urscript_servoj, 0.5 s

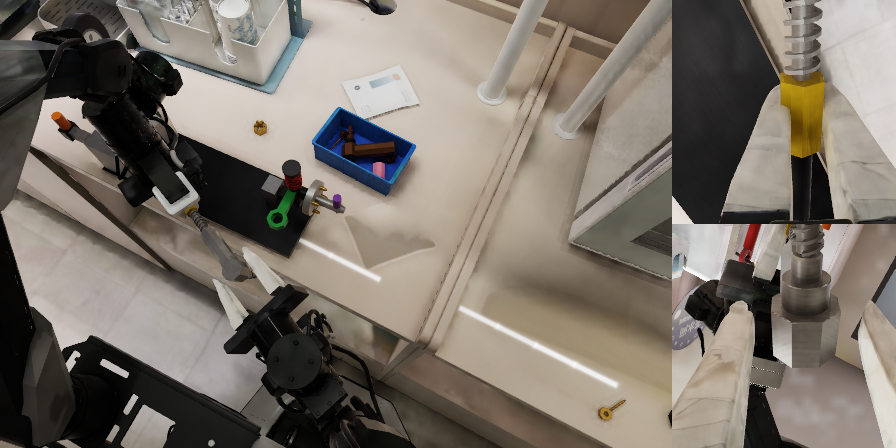R joints 66 148 -64 -74 -3 160, 250 218 100, 44 89 -14, -86 38 -35, 46. L joints 10 126 -80 56 -17 127, 309 340 81, -9 -29 -95, -91 42 -4, 17. Camera 145 13 695, 35 17 -92, 44 -90 0
servoj([1.1459, 2.5853, -1.1122, -1.2851, -0.0532, 2.7980]) # right
rq_move(136) # right
servoj([0.1794, 2.2020, -1.3974, 0.9757, -0.2944, 2.2205]) # left
rq_move(211) # left

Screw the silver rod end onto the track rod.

servoj([1.1250, 2.5377, -0.9243, -1.4312, -0.0157, 2.6704]) # right
rq_move(255) # left
